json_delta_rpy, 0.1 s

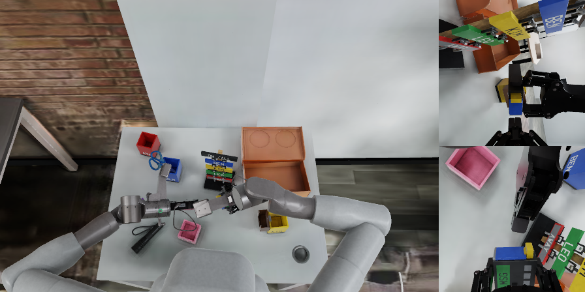R 355 -43 124, 22 22 -95, 91 30 28, 56. L 337 16 132, 18 -94 -28, -17 -31 94, 0. Camera 15 -21 1214, 45 1 -89, 2 -100 0

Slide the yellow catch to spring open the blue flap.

{"right": {"grip": 0.21}, "left": {"position": {"x": -0.3, "y": -1.2, "z": 0.1}}}
